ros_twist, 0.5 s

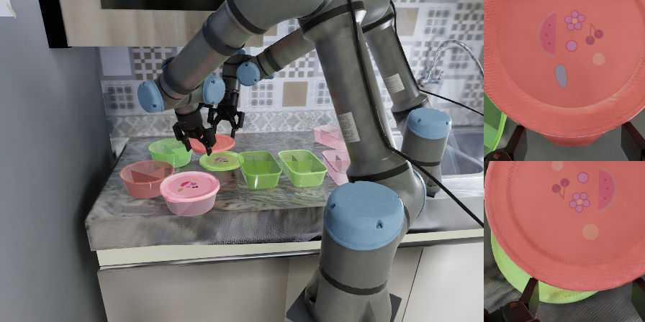R 640 -116 76, -6 33 -94, 98 18 0, 75. L 609 45 75, 6 -32 -94, -98 -19 0, 75. Camera -108 779 492, 54 -74 -41, -80 -59 0

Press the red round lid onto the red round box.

right_twist: {linear: {x: -0.001, y: 0.204, z: 0.009}, angular: {x: 0.32, y: 0.07, z: -0.02}}
right_gripper: {position: 0.074}
left_twist: {linear: {x: -0.001, y: 0.201, z: 0.013}, angular: {x: -0.10, y: -0.02, z: 0.00}}
left_gripper: {position: 0.076}
